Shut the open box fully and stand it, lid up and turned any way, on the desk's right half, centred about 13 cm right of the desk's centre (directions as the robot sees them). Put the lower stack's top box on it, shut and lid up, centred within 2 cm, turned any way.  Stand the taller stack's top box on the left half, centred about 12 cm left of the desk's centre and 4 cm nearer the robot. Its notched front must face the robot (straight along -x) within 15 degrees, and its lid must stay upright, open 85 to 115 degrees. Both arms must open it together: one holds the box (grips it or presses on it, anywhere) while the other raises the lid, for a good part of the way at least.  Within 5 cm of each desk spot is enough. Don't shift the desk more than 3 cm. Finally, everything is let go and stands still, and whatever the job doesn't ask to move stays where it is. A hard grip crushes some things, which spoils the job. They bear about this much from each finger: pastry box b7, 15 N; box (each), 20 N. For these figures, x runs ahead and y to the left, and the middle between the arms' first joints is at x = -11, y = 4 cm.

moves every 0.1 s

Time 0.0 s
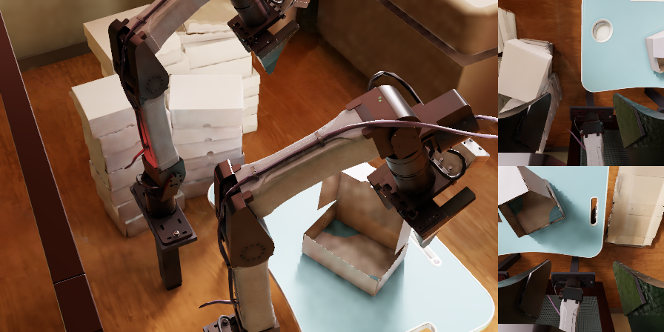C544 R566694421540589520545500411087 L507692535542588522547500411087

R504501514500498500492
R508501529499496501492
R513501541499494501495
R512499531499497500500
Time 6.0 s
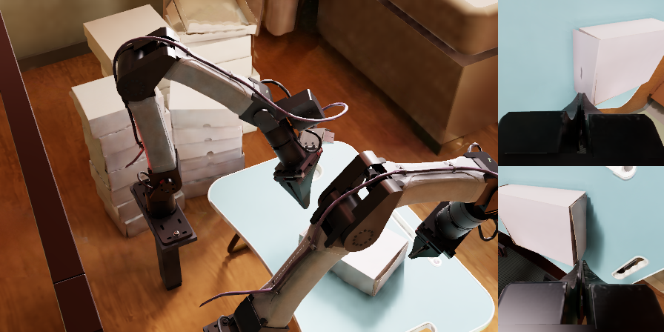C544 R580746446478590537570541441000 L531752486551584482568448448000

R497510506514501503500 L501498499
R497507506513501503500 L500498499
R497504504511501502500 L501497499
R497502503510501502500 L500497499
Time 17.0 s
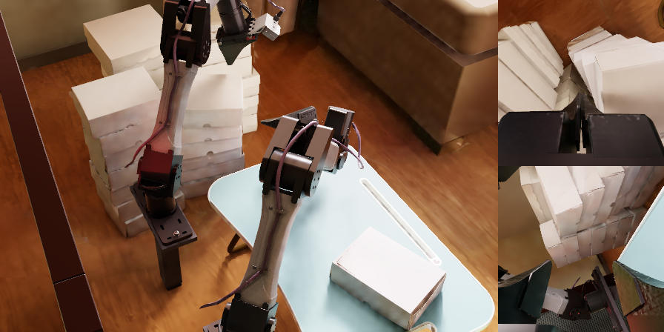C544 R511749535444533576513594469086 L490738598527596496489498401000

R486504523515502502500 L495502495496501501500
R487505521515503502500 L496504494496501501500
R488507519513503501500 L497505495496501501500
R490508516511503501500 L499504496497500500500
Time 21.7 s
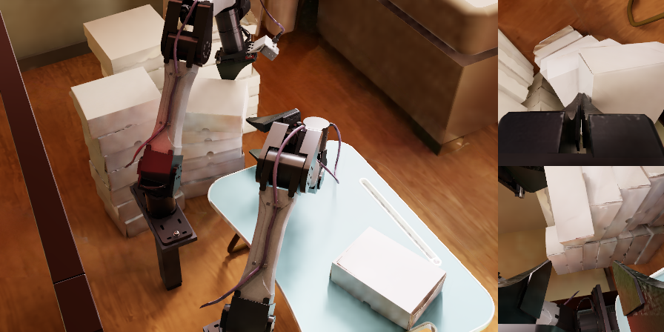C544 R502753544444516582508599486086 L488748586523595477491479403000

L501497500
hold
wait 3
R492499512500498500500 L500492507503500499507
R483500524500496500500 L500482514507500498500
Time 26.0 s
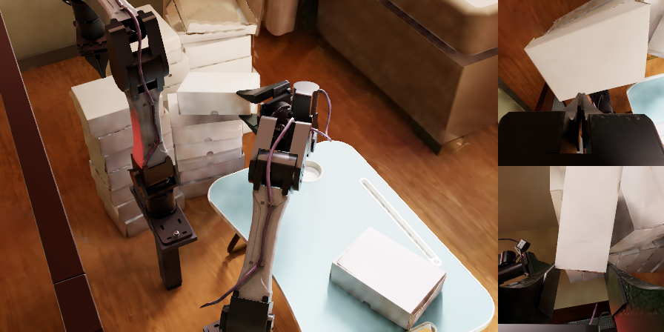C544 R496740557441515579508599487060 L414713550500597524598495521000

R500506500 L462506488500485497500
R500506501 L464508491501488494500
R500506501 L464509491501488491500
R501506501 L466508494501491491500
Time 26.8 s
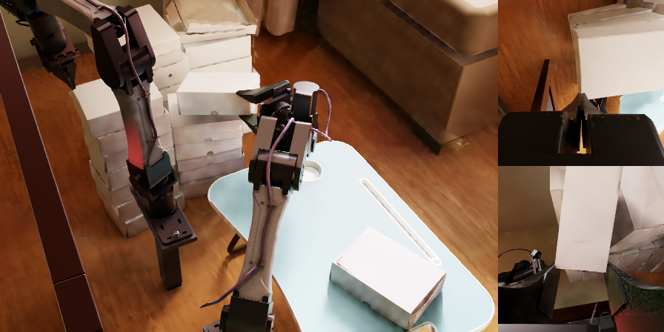C544 R496740557441515579508599487060 L398716543505596527589483543000

R501505500 L487503496500498495500
R500505501 L488504495499499495500
R501505500 L489504495499499495500
R500505501 L488504496499499495500
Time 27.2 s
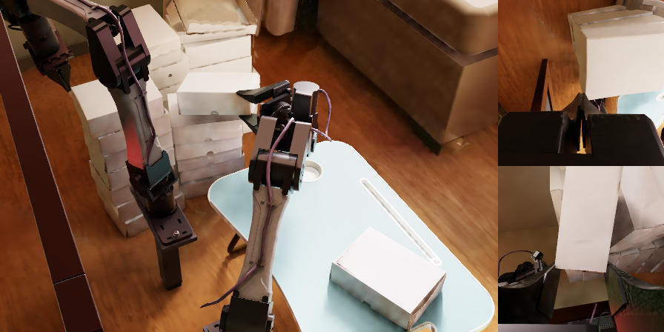C544 R496740557441515579508599487060 L396717542507596528587480545000

R501505500 L490503496499499496500
R500505500 L492502498499500497500
R501505500 L495501499
R500505500 L495501499
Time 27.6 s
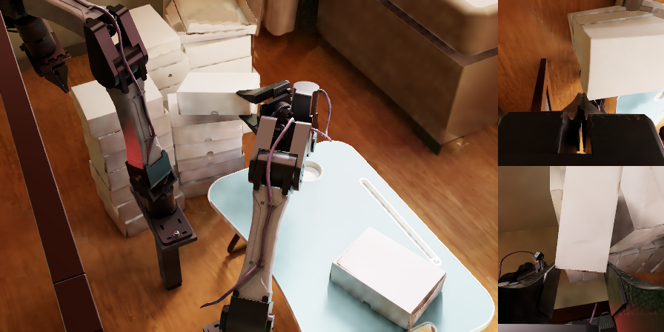C544 R496740557441515579508599487060 L395717542508595529586479546000

R500505500 L495502498
R500505500 L495502498
R501504500 L495502498
R501504500 L498502499
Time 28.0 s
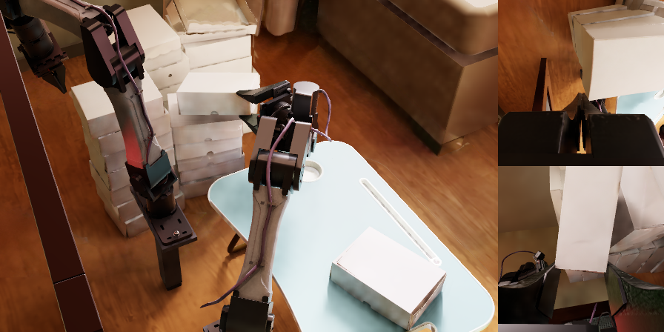C544 R496740557441515579508599487060 L394718542509596528586478546000

R500504500
R500504500
R500503500
R501503500
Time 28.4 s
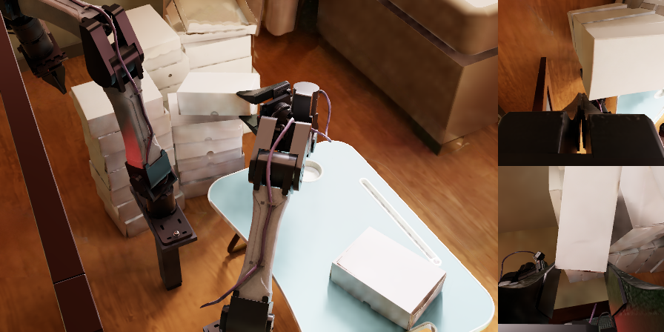C544 R496740557441516579508599487060 L394718541510596527586478546000

hold
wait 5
R499510500
R498517500
R498520500
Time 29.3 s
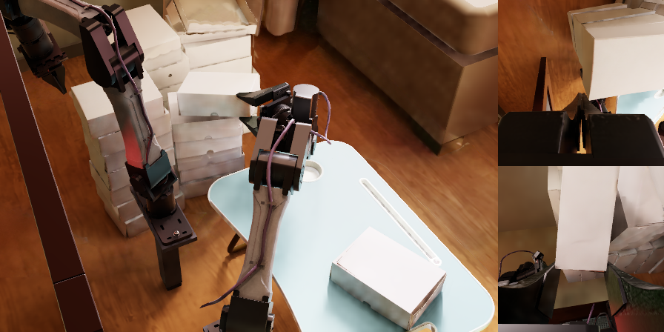C544 R496742557441515579508599488060 L394718541510596527586478546000

R499523499
R499522499
R499520499
R500520499
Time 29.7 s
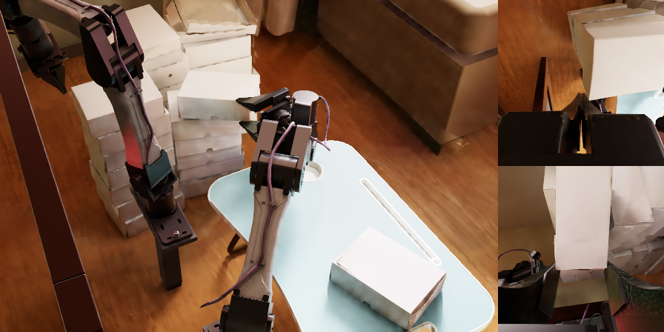C544 R496746557440513579509599490060 L394718541510596527586478546000

R500519498496501501500
R499521498496501501500
R500522498495501501500
R500524498495501501500
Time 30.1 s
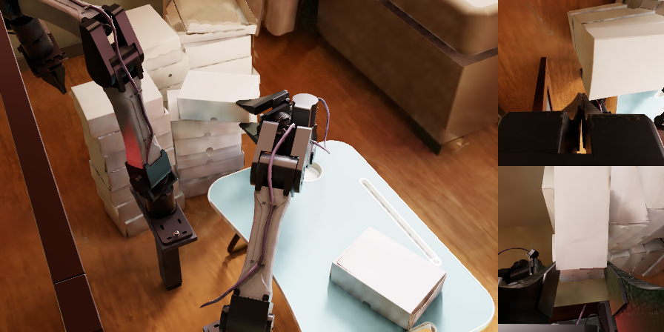C544 R496747557440512579509599492061 L394718541510596527586478546000

R500523498494501501500
R500521498494502501500
R500518499494502501500
R501517499494502501527
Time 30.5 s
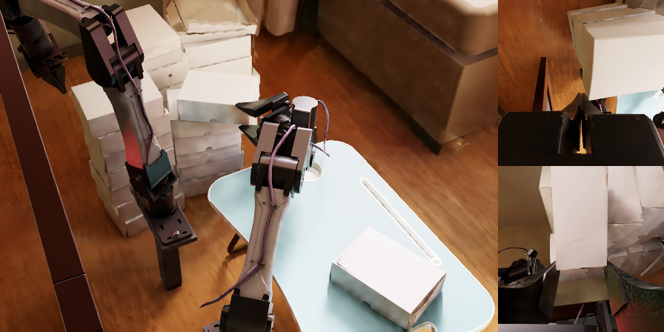C544 R496749557440512579509599492065 L394718541510596527586478546000

R501516499494502501527
R500512499495502501518
hold
R499493500
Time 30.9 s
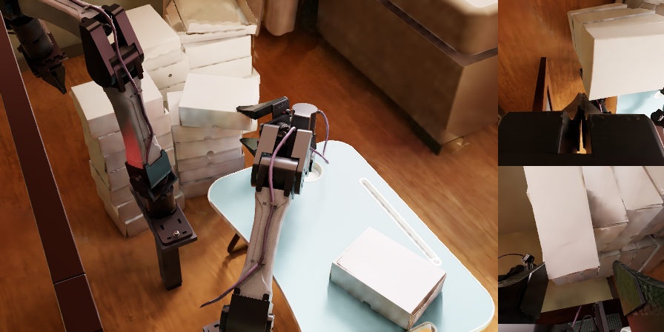C544 R496755557441517579508599485087 L394718541510596527586478546000

R499492500
R499491500
R498491500
R499491500
R499491500
R499490500
R499490500
R499491500
R499491501
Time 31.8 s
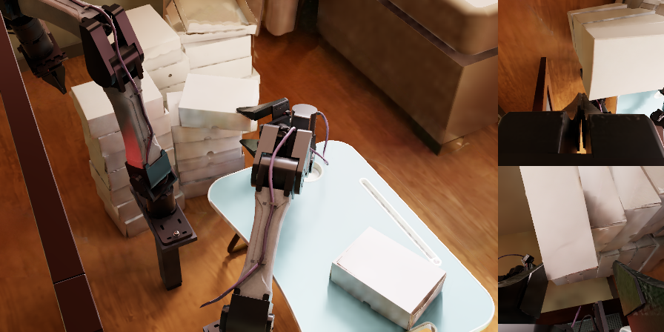C544 R496756556442517579508598484087 L394718541510596527586478546000

R500491501
R500491501
R500491501
R500493501
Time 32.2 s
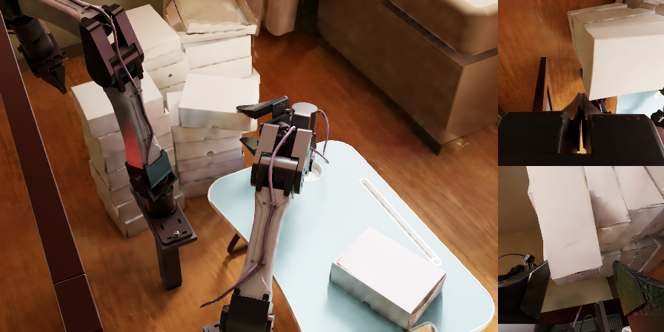C544 R496754556442517579508599485087 L394718541510596527586478546000

R500496501
hold
hold
hold
R500499505504500501500
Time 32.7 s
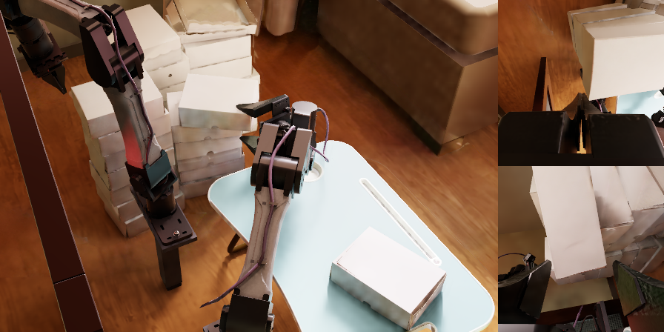C544 R496753557442516580508599486087 L394718541510596527586478546000

R501499510508500502500
R501499514511500503500
R502503517512499503500
R501515511506499503500
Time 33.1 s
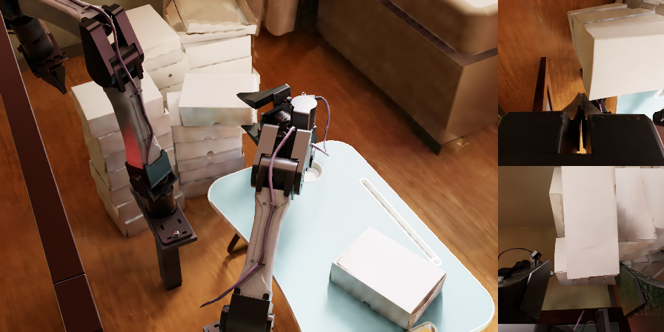C544 R497747561442504581507600500087 L394718541510596527586478546000

R500523505501499503500
R499523501498499502495
R499521501498499502495
R499522501497499501491
